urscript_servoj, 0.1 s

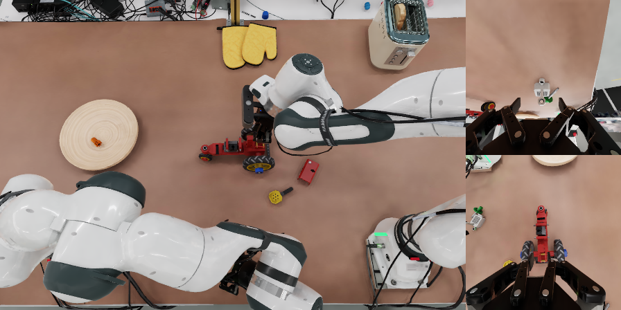R joints 30 5 23 -132 14 147 -48, 316 -54 185, -2 26 -96, 100 2 -2, 36. L joints -94 44 -13 -93 18 89 4, -68 56 62, 33 63 -70, -88 47 0, 88. Camera -84 15 1045, 36 1 -93, -1 -100 -1
servoj([0.5240, 0.0807, 0.3999, -2.3092, 0.2477, 2.5718, -0.8456]) # right
rq_move(154) # right
servoj([-1.6353, 0.7675, -0.2303, -1.6209, 0.3118, 1.5579, 0.0640]) # left
rq_move(3) # left

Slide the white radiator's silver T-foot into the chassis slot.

rq_move(152) # right
servoj([-1.6290, 0.7610, -0.2311, -1.6616, 0.3117, 1.5851, 0.0608]) # left
